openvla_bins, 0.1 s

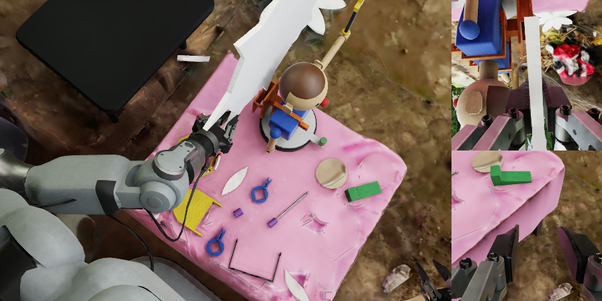R 466 265 1092, -14 -52 84, 98 -17 5, 41. L 20 -80 1055, 46 -49 74, -82 -55 15, 10. Camera 1275, 0 -26 -97

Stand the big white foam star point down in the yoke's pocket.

128 128 128 128 128 128 103 130 131 132 130 127 127 0
